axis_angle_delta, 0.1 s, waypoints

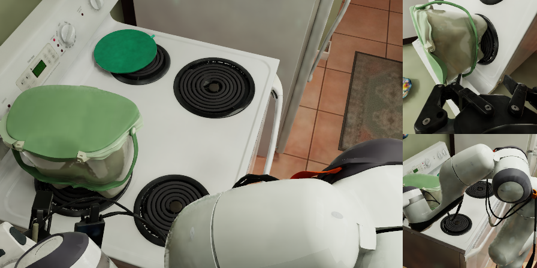R 328 467 174, 81 -3 -59, -55 35 -76, 89. Camera -76 288 911, 56 -18 -81, -29 -96 2

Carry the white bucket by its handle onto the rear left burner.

position: 0.0 -0.7 -0.3; rotation: -0.82 0.55 -0.15 2.4
